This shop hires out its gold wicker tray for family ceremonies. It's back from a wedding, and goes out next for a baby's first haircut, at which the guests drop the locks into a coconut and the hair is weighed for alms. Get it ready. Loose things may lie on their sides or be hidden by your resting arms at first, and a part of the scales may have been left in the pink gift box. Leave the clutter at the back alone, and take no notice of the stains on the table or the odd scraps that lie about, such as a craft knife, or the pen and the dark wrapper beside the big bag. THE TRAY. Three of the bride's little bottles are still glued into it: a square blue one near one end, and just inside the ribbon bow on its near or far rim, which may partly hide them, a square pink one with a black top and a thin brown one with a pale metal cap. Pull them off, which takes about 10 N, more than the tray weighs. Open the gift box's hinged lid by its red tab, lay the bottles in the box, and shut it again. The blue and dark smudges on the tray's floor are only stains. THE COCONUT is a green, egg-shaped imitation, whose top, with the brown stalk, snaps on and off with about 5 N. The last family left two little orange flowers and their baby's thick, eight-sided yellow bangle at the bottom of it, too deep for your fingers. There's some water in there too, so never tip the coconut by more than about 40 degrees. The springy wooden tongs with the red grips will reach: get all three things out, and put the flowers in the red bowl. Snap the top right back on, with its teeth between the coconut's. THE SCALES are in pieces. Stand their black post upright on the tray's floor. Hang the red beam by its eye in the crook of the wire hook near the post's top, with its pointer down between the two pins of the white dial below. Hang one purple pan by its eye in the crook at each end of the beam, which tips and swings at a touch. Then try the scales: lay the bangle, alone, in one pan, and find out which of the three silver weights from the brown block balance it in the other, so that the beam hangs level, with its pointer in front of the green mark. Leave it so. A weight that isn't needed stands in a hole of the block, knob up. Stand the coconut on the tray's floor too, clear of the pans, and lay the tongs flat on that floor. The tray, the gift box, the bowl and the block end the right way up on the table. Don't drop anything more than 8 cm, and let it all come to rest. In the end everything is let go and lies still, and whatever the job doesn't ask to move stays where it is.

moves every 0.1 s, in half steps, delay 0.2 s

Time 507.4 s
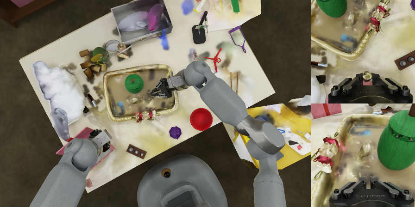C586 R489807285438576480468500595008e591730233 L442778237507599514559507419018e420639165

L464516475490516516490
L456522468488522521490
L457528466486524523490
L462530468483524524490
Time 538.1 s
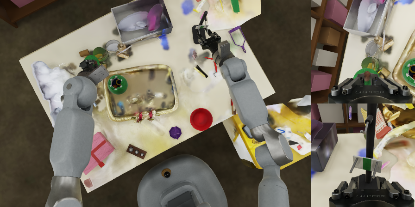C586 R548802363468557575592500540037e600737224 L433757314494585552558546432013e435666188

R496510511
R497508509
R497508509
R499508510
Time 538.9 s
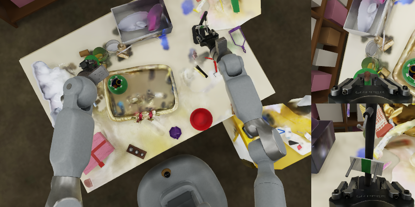C586 R546805367468558575592500539037e594735228 L433757314494585552558546432013e435666188

R501500498500500500475
R501500498500500500486
R501500498500500500486
R500500500500500500486
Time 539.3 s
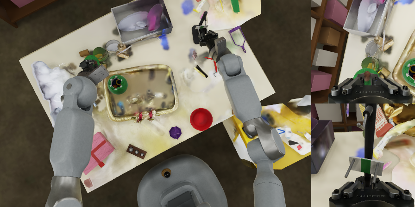C586 R546805368469558575592499539015e593735229 L433757314494585552558546432013e435666188

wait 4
R490466499499494504490
R478432497498488506490
R454410486501482509490
R434410471502478511490
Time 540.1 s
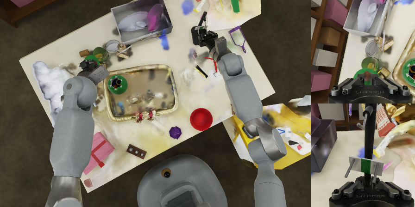C586 R545803366466559573591501542015e595735228 L433757314494585552558546432013e435666188

R432436458501480509490
R445452458502486505490
R447462457502488505490
R448466455502488505490
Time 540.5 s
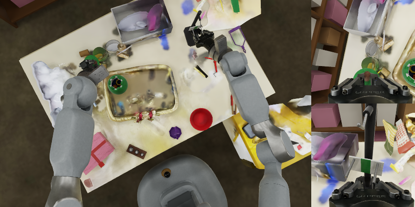C586 R534790360454557568585506553015e601734227 L433757314494585552558546432013e435666188

R448470453502490505490
R449472451503492503490
R448476448503490503490
R446478448502490505490e517502487
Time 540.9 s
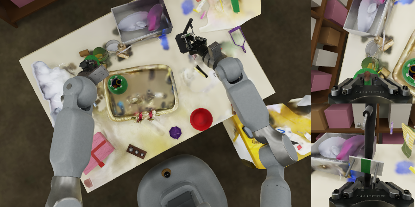C586 R522786348447556564580507560015e605736222 L433757314494585552558546432013e435666188

R450482449501492503490e518500489
R449488447502492501490
R445490443501490503490
R446492441501490503490
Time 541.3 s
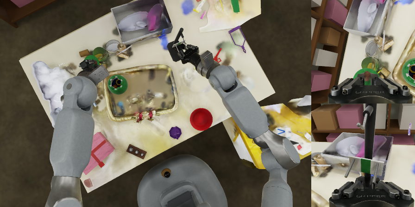C586 R513784338443555561576508564015e607738219 L433757314494585552558546432013e435666188

R447494444502492501490
R445496443502492501490e507502492
R446498441502492501490e508500496
R449502445504492499490
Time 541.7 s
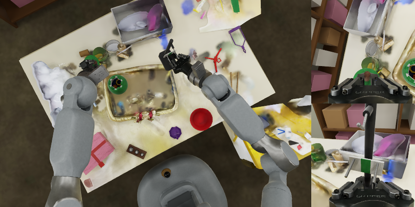C586 R502785327440555558573508568015e608740216 L433757314494585552558546432013e435666188

R449504445504492501490
R446506441502492501490
R449512447503492499490e496502501
R450516449503492499490e494500504
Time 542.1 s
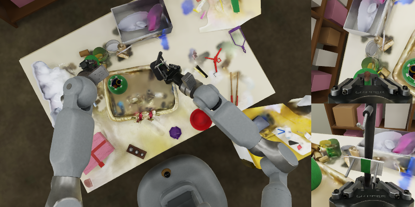C586 R493787316437555556569506572015e608742215 L433757314494585552558546432013e435666188

R456516455503492499490
R468504470
R477512481501496498490
R480518489501496496490e494492513
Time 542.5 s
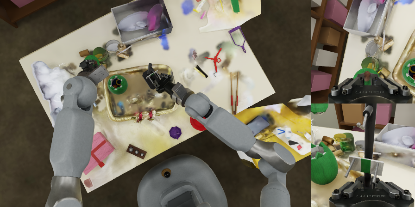C586 R486791307436555553566504575015e606742215 L433757314494585552558546432013e435666188

R482520490501498496490e496490518
R487514494503498497490
R491508497
R492504499502498501490
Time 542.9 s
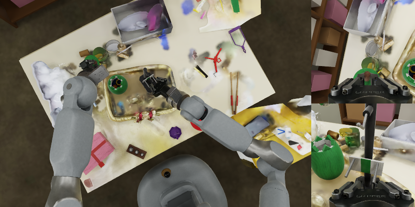C586 R482796304437557552564502577015e605742216 L433757314494585552558546432013e435666188

R490502499
R492504499503498499490
R490502499e499488516
R490502499e501486517
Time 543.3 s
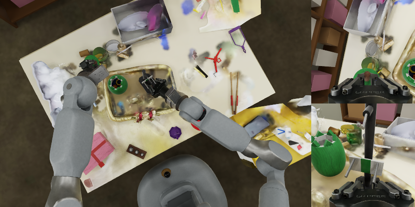C586 R481799303437557552563500577015e604742217 L433757314494585552558546432013e435666188

R495498502
R499496502
R499492504
R499492504
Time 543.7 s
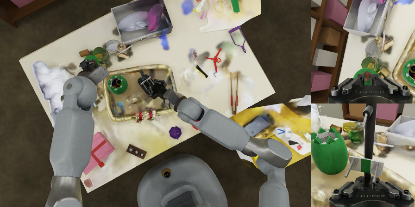C586 R480800303437558551563500578015e604741218 L433757314494585552558546432013e435666188

R497492503
R497492503
R497492503
R497492503
R497492503
R497494501
R499494502
R499496502
R499496502
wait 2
R501504503
R501508503
R502514501
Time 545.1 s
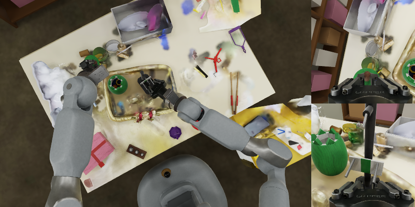C586 R480800303436557552563500578015e604741218 L433757314494585552558546432013e435666188

R501514498498502499490
R501516498
R501516498
R503510499500500500516e502494507
